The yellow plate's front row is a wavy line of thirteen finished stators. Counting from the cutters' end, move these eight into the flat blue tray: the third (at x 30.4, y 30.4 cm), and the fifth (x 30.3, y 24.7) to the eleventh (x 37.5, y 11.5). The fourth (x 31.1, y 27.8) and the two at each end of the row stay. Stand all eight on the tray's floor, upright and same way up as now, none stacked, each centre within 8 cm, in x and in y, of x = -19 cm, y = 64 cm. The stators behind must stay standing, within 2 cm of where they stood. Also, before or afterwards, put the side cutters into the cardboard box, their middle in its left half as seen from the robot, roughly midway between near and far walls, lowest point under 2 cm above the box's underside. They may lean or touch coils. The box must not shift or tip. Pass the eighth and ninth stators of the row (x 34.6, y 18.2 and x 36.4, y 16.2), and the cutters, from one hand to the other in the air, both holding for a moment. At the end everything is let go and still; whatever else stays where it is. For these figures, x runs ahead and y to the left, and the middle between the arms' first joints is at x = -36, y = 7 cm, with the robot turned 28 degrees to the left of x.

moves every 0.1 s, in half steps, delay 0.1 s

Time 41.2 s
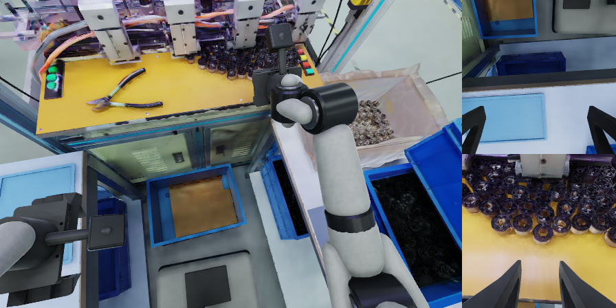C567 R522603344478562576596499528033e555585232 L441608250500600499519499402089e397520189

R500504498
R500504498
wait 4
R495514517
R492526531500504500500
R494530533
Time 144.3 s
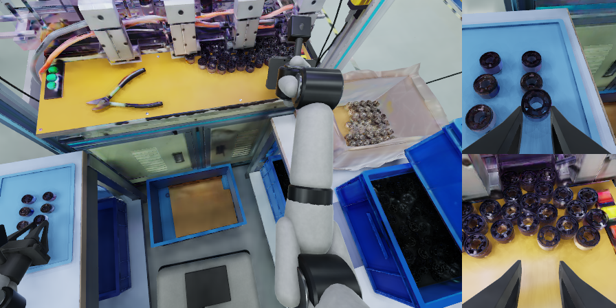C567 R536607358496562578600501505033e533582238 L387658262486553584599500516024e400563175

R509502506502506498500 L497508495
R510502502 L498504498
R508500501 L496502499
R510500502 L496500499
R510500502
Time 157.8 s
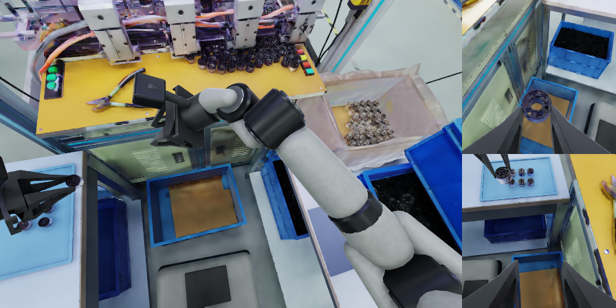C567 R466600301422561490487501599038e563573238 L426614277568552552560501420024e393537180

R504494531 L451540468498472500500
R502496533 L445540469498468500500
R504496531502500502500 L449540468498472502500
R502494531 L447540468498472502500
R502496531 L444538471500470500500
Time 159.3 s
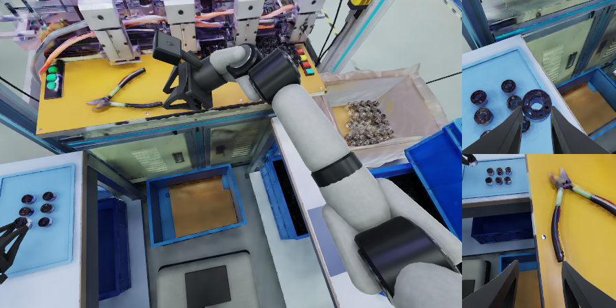C567 R469601323420559490488501599038e551566248 L389640258517552584598500480024e393543174

R482500517502498502500 L462546474500474500500
R477504512 L461544482500472500500
R476508508 L463546481500472500500
R487502506 L484528487500484498500
R489498504502500502500 L487524491500488498500
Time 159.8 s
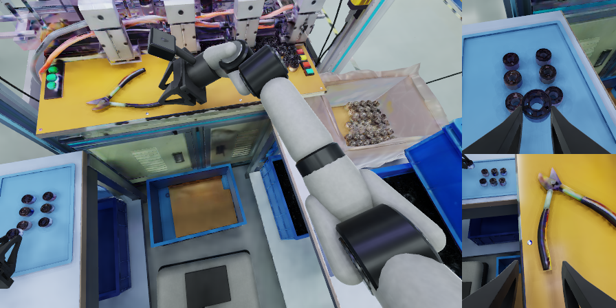C567 R465603327420559489487501599038e545564250 L380650253498553585600500502024e395552173

R489500504 L483522495502486500500
R487504502 L483526493500484500500
R488502500 L490526490500488500500
R492502500 L489520494500490500500
R494502501 L489514494500492500500
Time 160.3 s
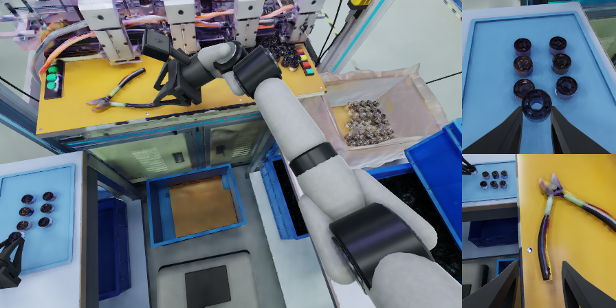C567 R462603326419558488487502599038e543564250 L377656252490553584599500512024e397557172

R493504503 L493512495500492500500
R493502503 L489514494500492500500
R493502503 L491514496500494500500
R493502503 L491512494500494500500
R495502503 L495510495
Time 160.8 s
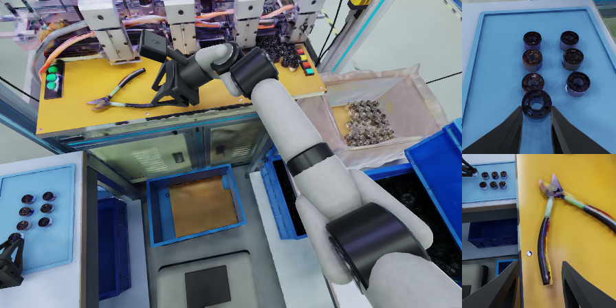C567 R461604326419558488487502599038e542564250 L376658251486552584599500516024e398560172

L495506495
L496502497
L496500499
L496500497
L496500497
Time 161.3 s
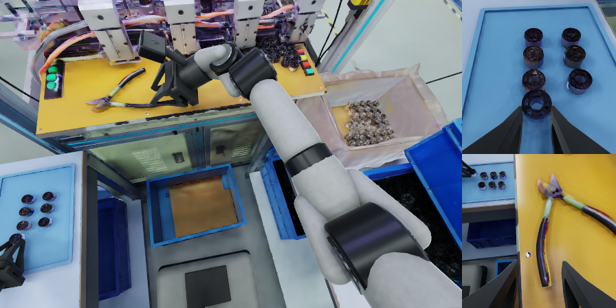C567 R461604327419558489487501599038e541564251 L375659251485552584598500517024e398561172

L496502497
hold
hold
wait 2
R480508496501504496500 L500508500
R464514495501506492500 L500512500
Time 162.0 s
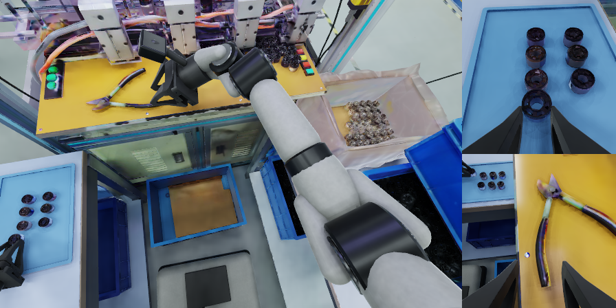C567 R460604327419558490488500599038e541564251 L375659251484552584598500518024e399561172

R461516491500504492500 L504512501
R469514492 L506512501
R484520499499504496500 L506508503
R491524496 L506508501
R489518496 L506508501
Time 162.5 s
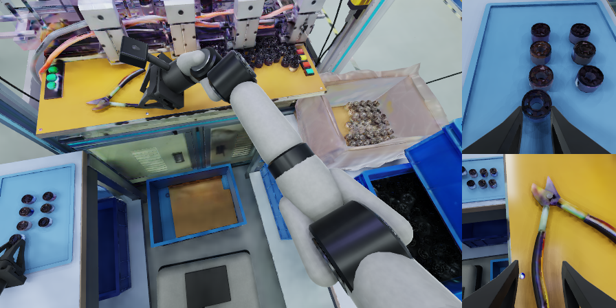C567 R453607327422562493491499600038e537563251 L374661251483552584598500520024e400563172

R491516496 L506506501
R493514497 L506504501
R491510496 L506504501
R490510498 L504506501
R492510499498502498500 L506506501
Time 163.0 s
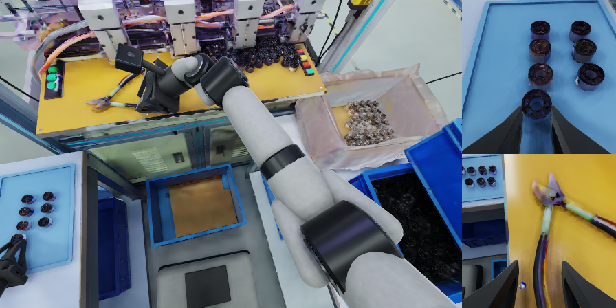C567 R451611326423563493491500600038e534563251 L374662251483552584598500520024e400564173

R496506499 L504504499
L504502501
hold
hold
hold
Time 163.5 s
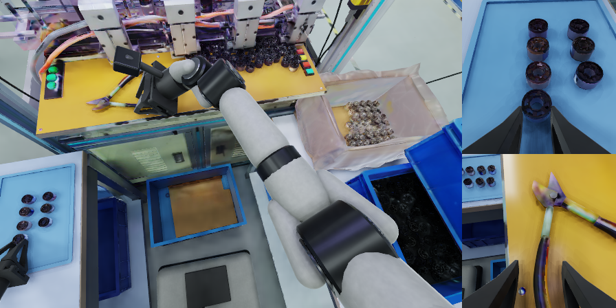C567 R450612326423563493491500600038e533563251 L375663251484552584598500519024e400565173

hold
hold
hold
R500500500500500500462 L500500500500500500524
R500500500500500500462 L500500500500500500524
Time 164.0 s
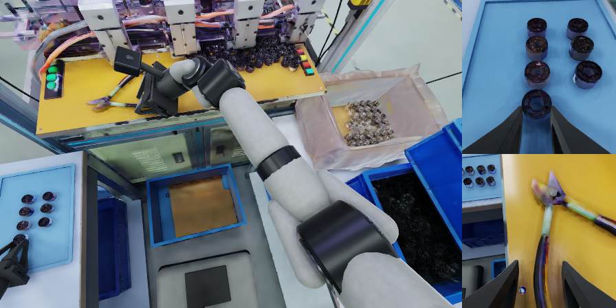C567 R450612326423563493492500600031e533563251 L375663251484552584598500519028e400565173

R500500500500500500476 L500500500500500500516
R500500500500500500488
R500500500500500500488
R500500500500500500488
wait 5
R500492500 L501494496500500500494
R500484498 L501488492500500500494
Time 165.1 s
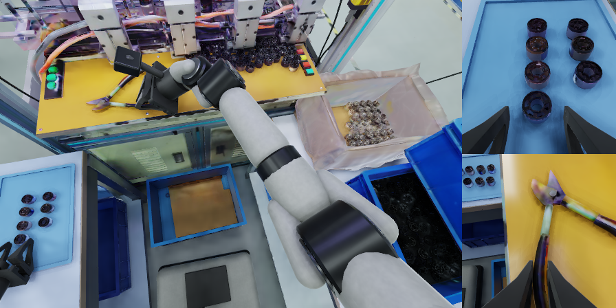C567 R450612326423563493492501600013e533563251 L375663251484552584598500519046e400564172

R501470494 L503472486
R503458493 L499460482498502502500
R507460485502502502490 L497440483495508503500
R510470480500506502490 L496426489493512505500
R510482481 L493430497495510505500
